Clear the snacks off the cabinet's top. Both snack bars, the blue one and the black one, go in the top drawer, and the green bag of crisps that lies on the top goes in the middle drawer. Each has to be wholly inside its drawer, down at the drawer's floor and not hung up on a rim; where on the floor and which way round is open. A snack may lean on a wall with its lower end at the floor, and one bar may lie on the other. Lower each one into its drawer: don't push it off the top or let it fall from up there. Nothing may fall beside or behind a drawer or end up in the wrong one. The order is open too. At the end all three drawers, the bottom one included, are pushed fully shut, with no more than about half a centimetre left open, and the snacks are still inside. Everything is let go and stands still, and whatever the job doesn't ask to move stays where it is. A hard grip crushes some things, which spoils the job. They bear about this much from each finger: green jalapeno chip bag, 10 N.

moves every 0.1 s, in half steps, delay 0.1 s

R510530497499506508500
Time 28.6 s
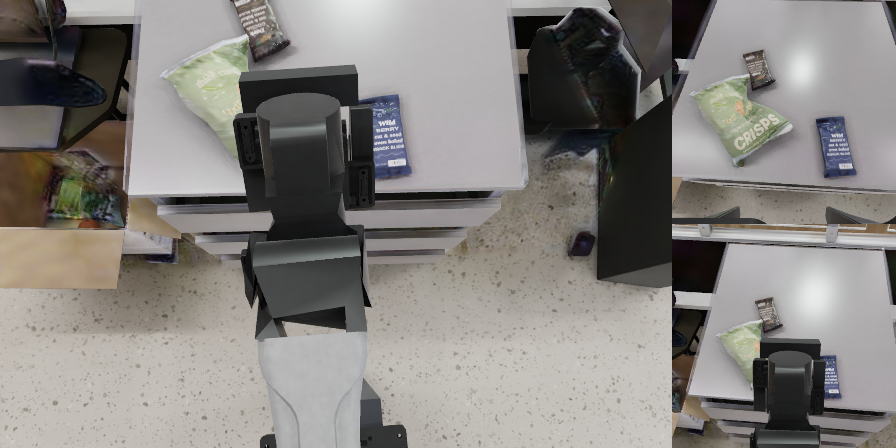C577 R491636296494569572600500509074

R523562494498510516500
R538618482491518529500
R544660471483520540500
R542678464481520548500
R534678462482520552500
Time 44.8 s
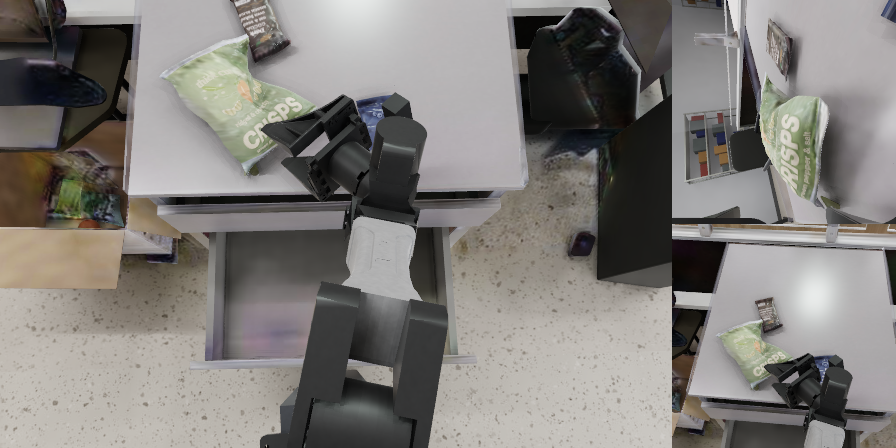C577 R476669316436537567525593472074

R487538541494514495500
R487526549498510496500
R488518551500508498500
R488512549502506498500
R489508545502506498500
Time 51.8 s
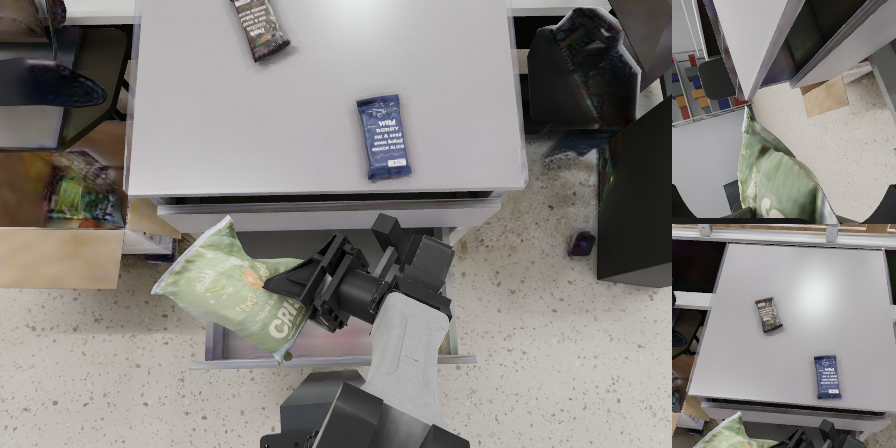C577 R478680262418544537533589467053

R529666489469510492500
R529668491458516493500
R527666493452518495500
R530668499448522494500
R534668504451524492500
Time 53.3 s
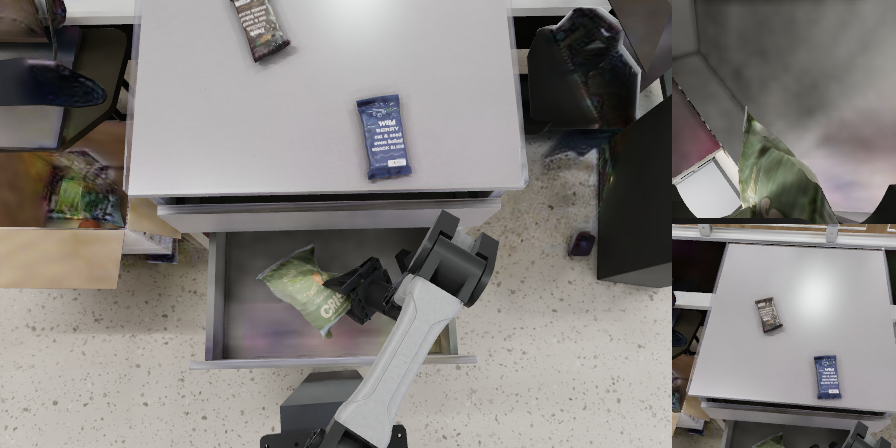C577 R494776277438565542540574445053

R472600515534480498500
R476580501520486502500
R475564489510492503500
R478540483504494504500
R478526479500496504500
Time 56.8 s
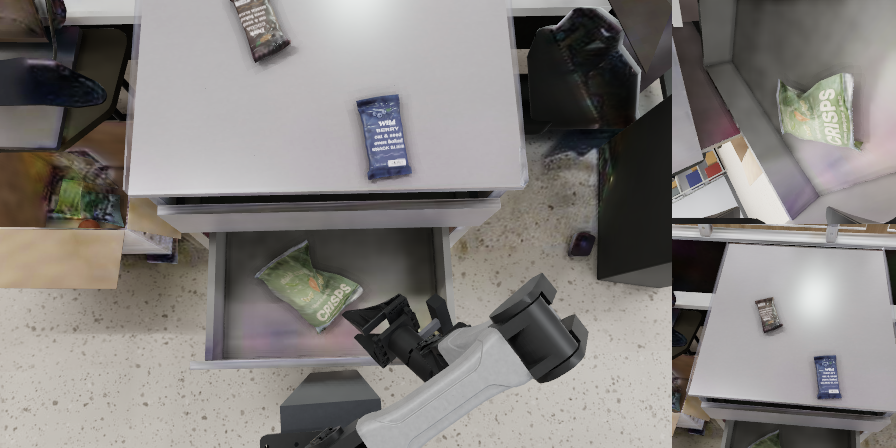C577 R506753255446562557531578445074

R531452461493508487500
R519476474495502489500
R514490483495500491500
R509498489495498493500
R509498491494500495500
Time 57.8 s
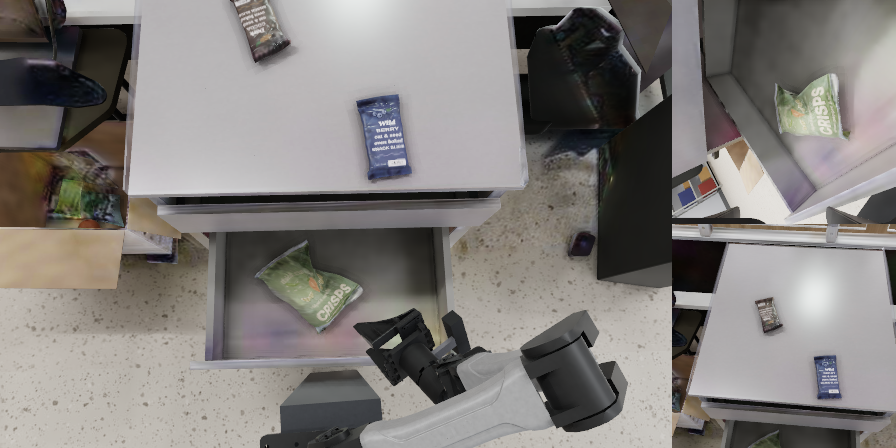C577 R510747251451566557534574442074

hold
hold
R516510484492510497500
R532520463483522494500
R556540434469536488500
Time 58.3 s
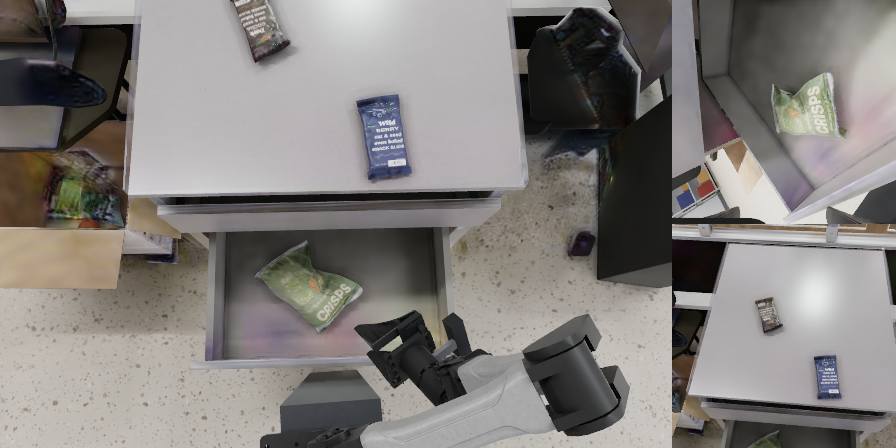C577 R512748248455569557531572438074

R568556413460546483500
R576568398454552479500
R571572387450554480500
R548580397459548487500
R530588411469544492500
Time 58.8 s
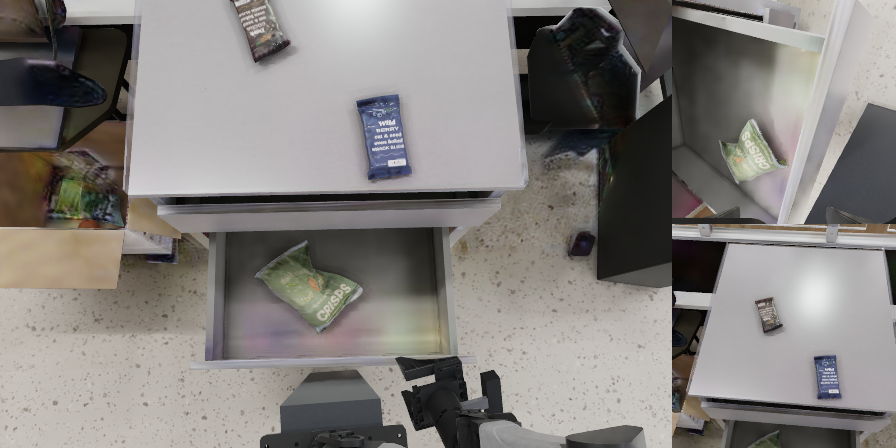C577 R532759230490587548514549414074

R514610445486530496500
R509624473502518498500
R498624500514508502500
R492614513520502502500
R490582533522498500500
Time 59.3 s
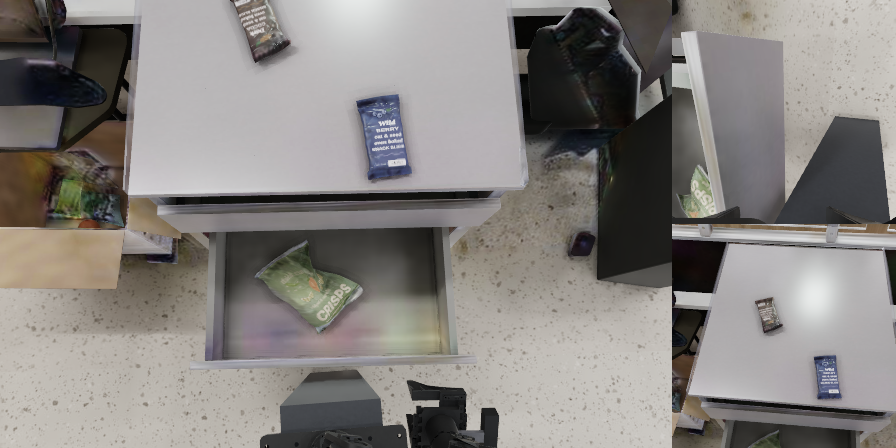C577 R536782222498589546502546411074

R488556549522498498500
R486530553518498500500
R484518553516500502500
R484514551512502503500
R485512547512504503500
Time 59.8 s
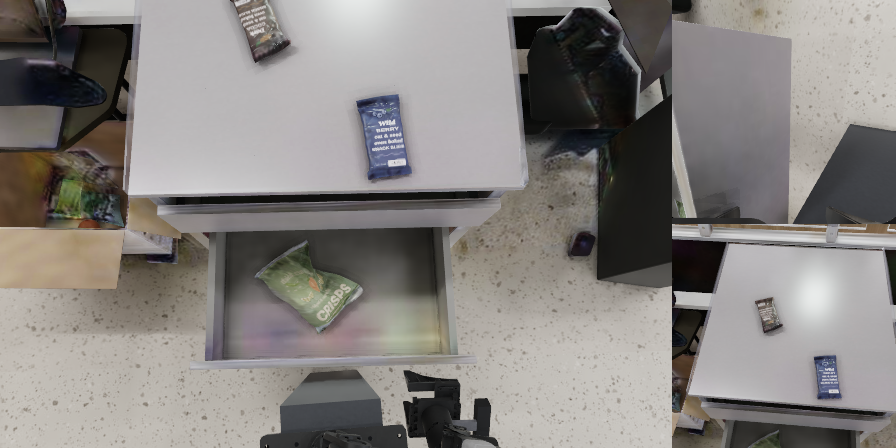C577 R536788228499585552504552415074

R483512548509502505500
R480510550509504505500
R479510578511504505500
R473508602513504508500
R467504629515506512500
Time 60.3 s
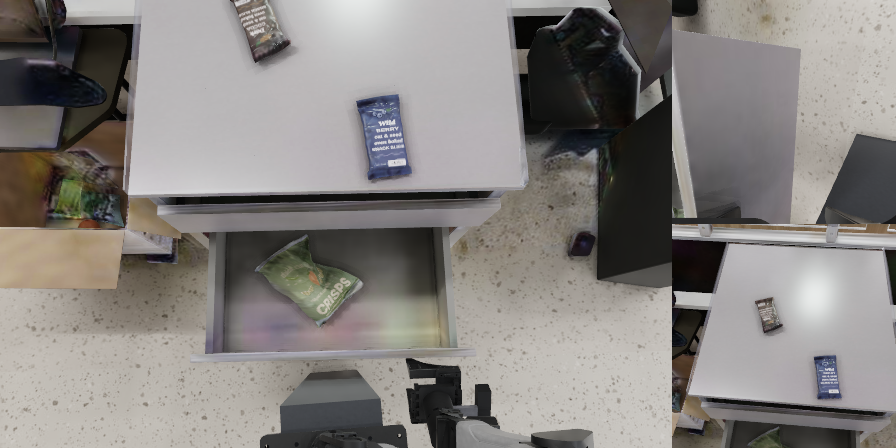C577 R538790236502585552509552415073

R464502645514508516500
R461500649514512520500
R460502646513514524500
R460502642513516524500
R462502643514514522500
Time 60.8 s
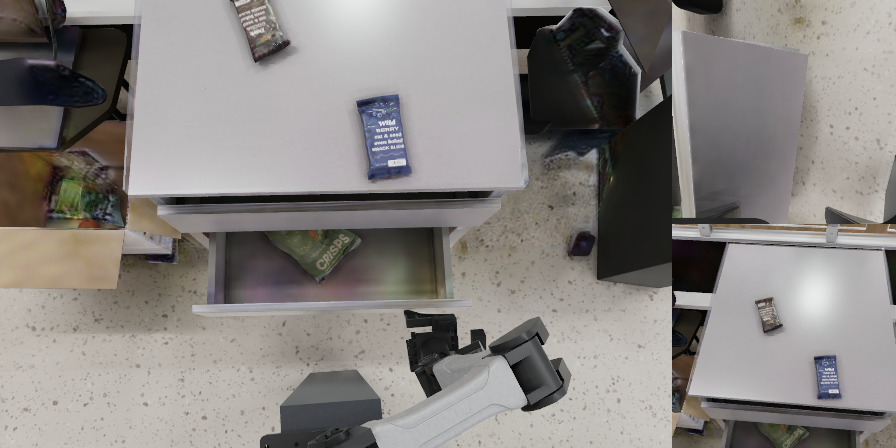C577 R537790264502583556511555417073

R463502637512512521500
R461502631512510519500
R464502609510506519500
R466504589510504517500
R467504563508502515500
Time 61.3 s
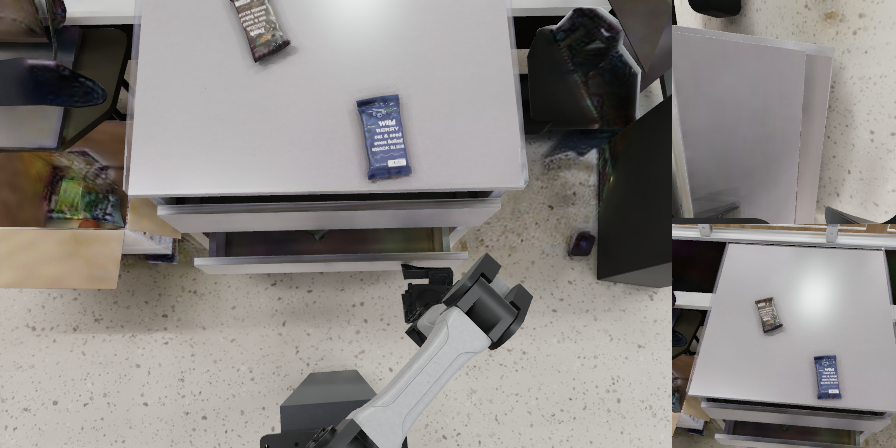C577 R536790288502581559506558419073

R469506543505502513500
R470508531505502513500
R473508529503500510500
R474508531503498508500
R474508535503498506500
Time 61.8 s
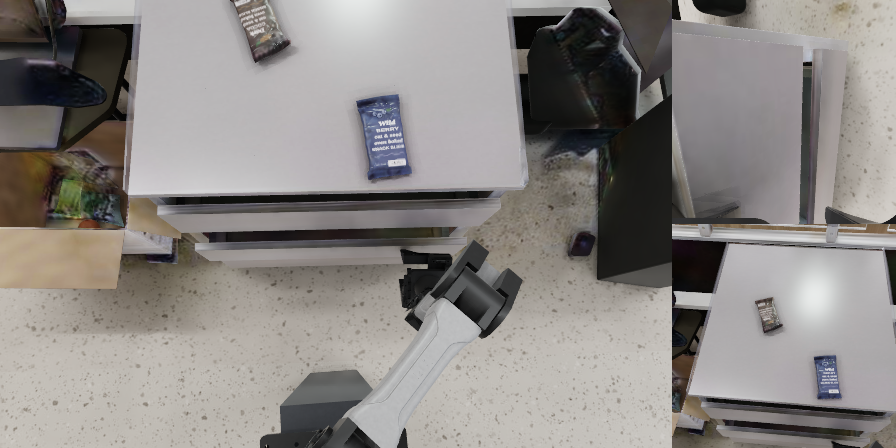C577 R535790293501581559502559419073

R476508538504496504500
R476508536504496504500
R475508527504496504500
R476508517503498506500
R476508517504496504500
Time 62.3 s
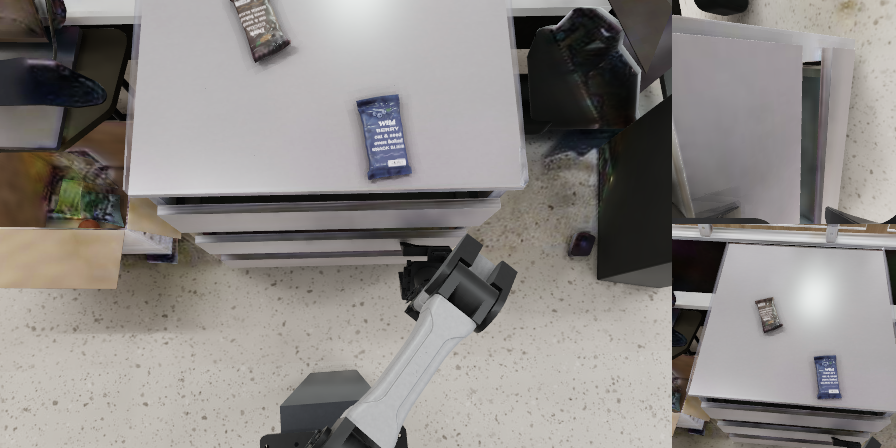C577 R535790297501581559501559419073

R476508517504496504500
R477496485506496503500
R477486451508496503500
R479456421509494505500
R483430401507494507500
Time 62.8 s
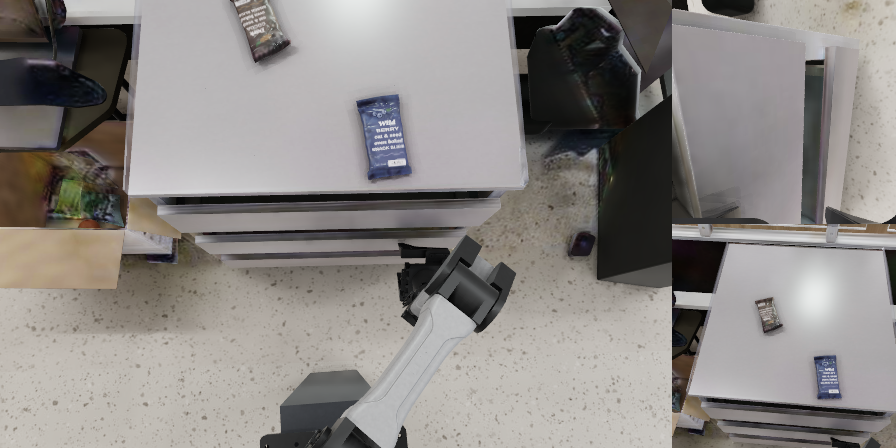C577 R532788291500580561501561420073

R501382436512496501500
R512344483517492496500
R519320510519492494500
R516314516521492494500
R509320507519494496500
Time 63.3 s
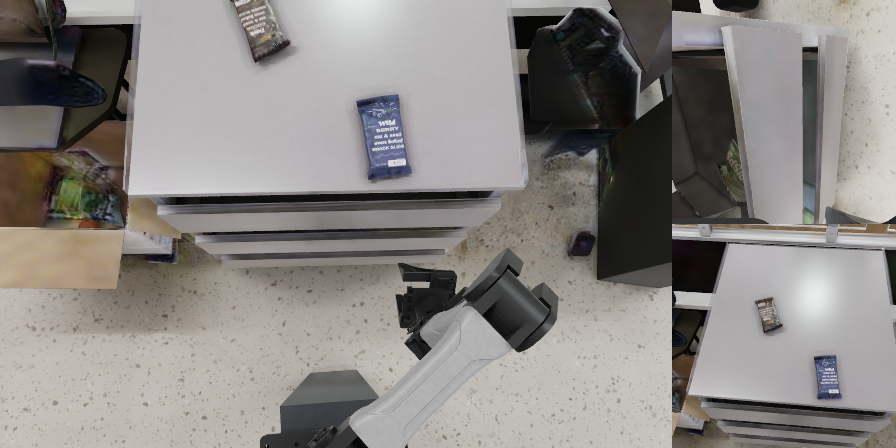C577 R532758282498577564500564423073

R502326496514496500500
R498334502512496501500
R501340510514498500500
R503368547520498498500
R500394574522498498500
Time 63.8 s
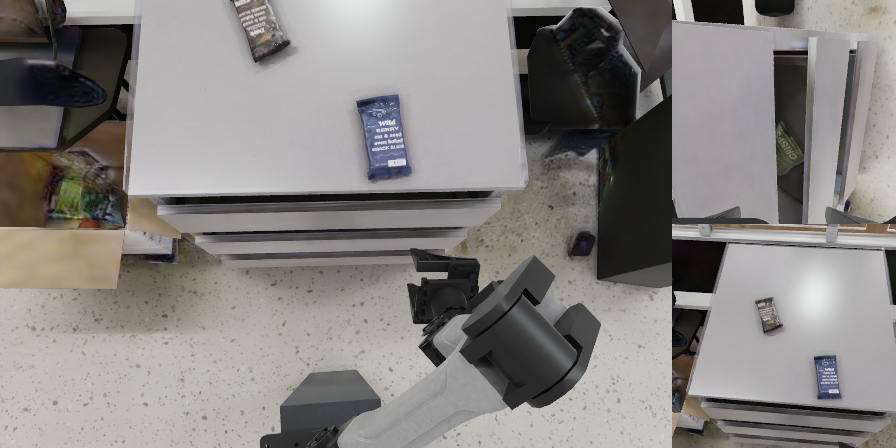C577 R533724284499571570502570429073

R490432575518500504500
R488452569513500508500
R499472544507504507500
R505482525506504505500
R505488511
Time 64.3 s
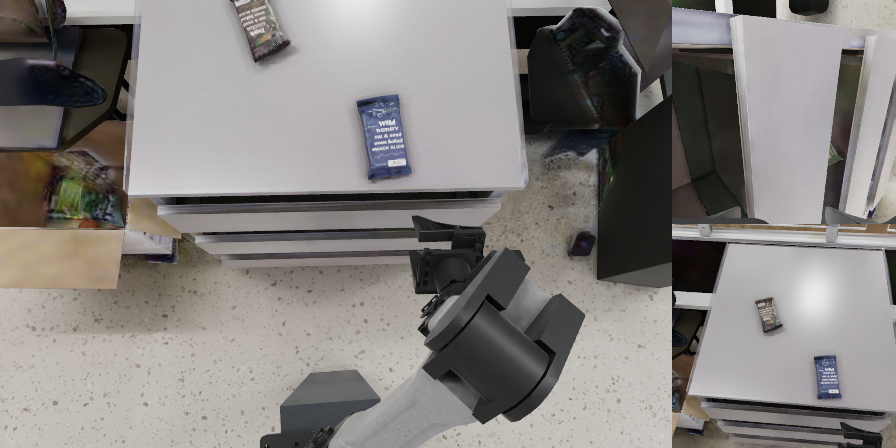C577 R531716295497566575502575434073

R505490507
R505490507
R505490507
R505492507
R503494506
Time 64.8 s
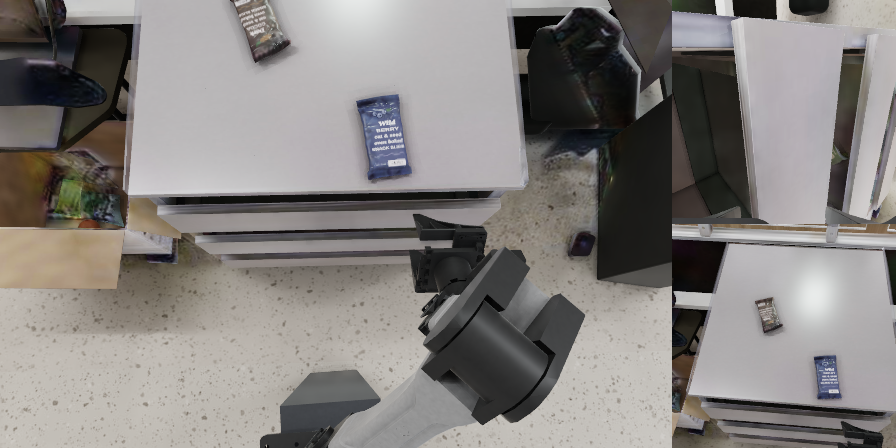C577 R532715295497566575501575434073

R502496504
R502496502
hold
hold
hold
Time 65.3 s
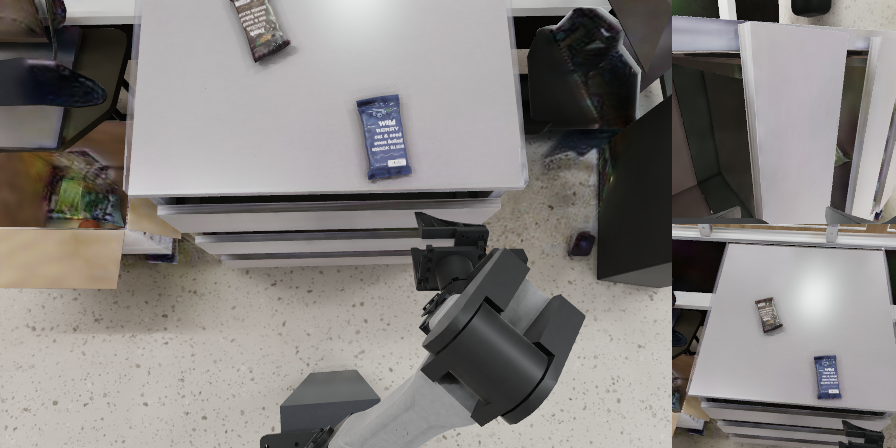C577 R532715296498565576501576435073

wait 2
R498510514
R497520530
R495532542
R492550537494502503500
R489562529489504505500
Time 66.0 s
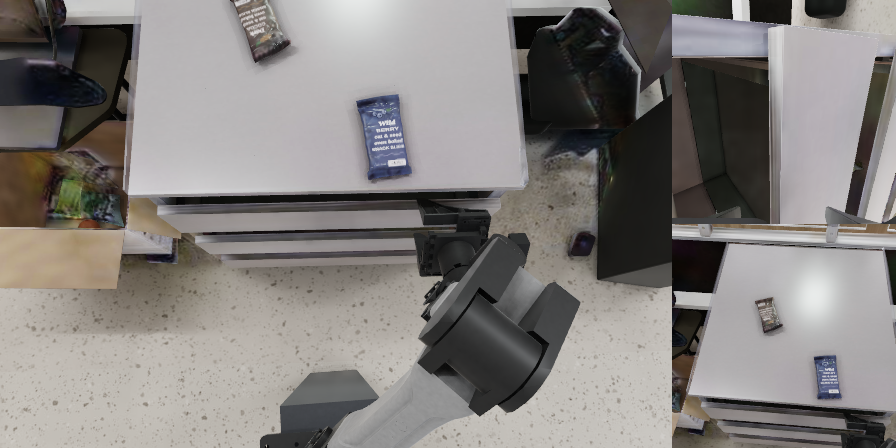C577 R533715304497562578504578438073

R493562529491504505500
R495558530492504503500
R495556526492506503500
R494546513488504503500
R494538503486502500500
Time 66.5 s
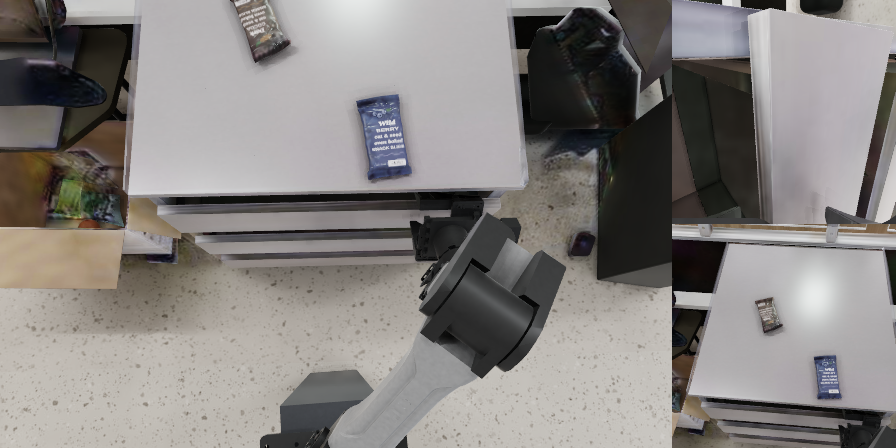C577 R532722310497565576502576435073

R494532495482502500500
R497532492482502498500
R497528488482502496500
R502526484480502496500
R502522478480502496500
